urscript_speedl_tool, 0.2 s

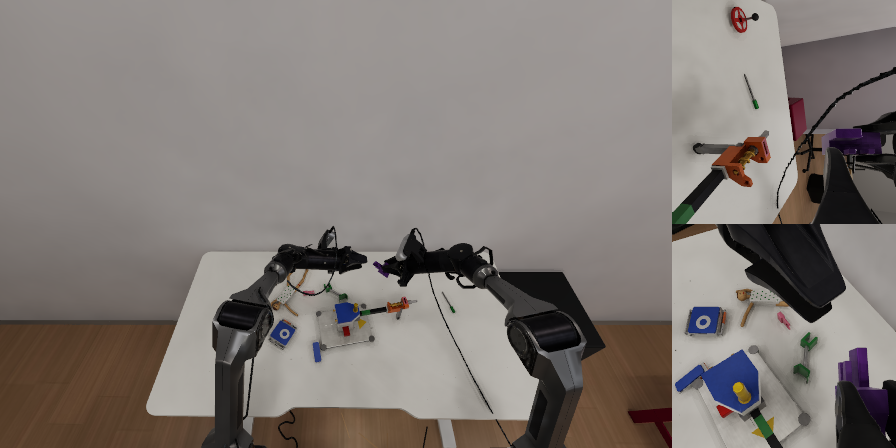R 141 748 500, -74 59 31, 42 5 91, 17. L 61 747 516, 92 35 17, 37 -92 -13, 31. Camera 1019, -1 75 67, 100 2 0

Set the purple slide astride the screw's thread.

speedl(in_tool([0.002, -0.001, -0.002, -0.01, 0.01, -0.01]), a=5) # right
rq_move(255) # right
speedl(in_tool([0.001, 0.004, 0.089, 0.00, 0.00, 0.00]), a=5) # left
rq_move(176) # left
